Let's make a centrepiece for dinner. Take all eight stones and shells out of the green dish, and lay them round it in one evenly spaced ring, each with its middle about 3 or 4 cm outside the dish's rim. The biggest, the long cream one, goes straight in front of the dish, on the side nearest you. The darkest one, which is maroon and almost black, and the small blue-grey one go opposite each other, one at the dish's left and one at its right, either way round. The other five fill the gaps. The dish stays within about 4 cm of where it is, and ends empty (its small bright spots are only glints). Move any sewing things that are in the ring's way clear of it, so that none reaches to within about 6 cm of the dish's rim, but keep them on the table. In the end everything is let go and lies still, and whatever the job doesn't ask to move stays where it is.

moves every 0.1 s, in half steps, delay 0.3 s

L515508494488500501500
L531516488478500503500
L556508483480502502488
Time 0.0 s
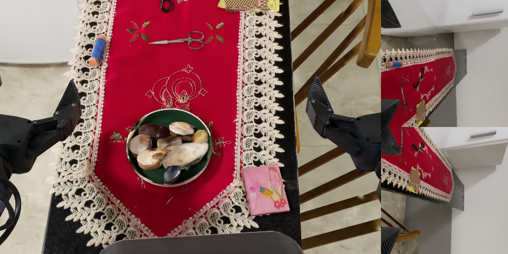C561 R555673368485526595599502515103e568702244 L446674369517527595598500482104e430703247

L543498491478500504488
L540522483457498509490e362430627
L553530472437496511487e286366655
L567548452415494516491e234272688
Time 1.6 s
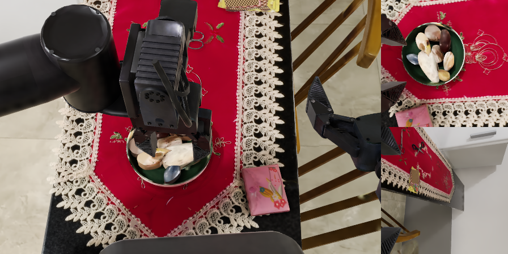C561 R555673368485526595599502515103e568702244 L494700349501600504599499485058e414636316

L496496504
hold
hold
hold
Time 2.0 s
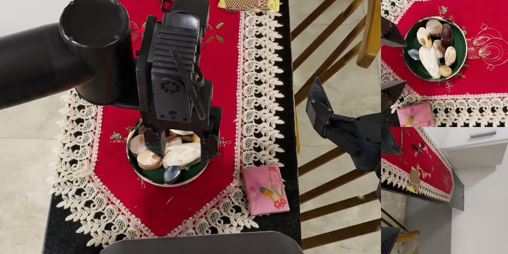C561 R555673368485526595599502515103e568702244 L496701348500600500599500485056e418633318

L520512500499496494481
L540522499498492486481
L564538499497490478467
L578548499497486472476e512532501
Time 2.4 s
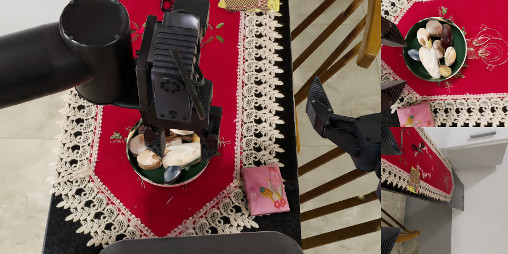C561 R555673368485526595599502515103e568702244 L497701349501600500599499486053e419633318

L570556496495488476466e512538499
L552558496496492482476
L530558495497494490487
L509558495
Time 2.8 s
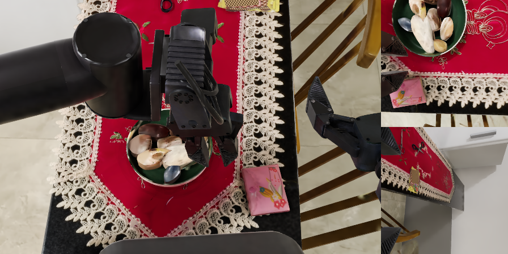C561 R555673368485526595599502515103e568702244 L510708349517598500598483494019e420638318

L502546496
L500532496e503530494
L500516500e499522494
L502508498
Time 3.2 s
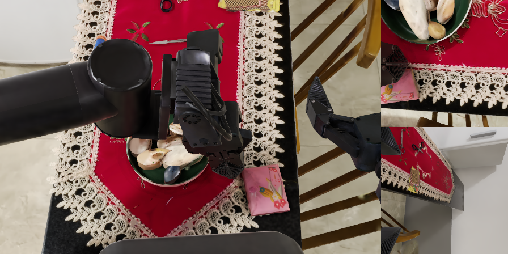C561 R555673368485526595599502515103e568702244 L516719349523597500597477497000e422644318

hold
hold
hold
L512500497
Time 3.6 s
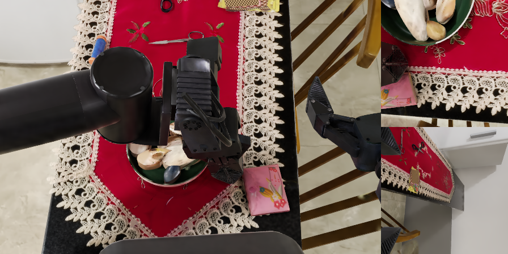C561 R555673368485526595599502515103e568702244 L515722349523597499597477497000e423648317

L521500492
L529500489
L531500488
L525500491
L517502494
L508502499
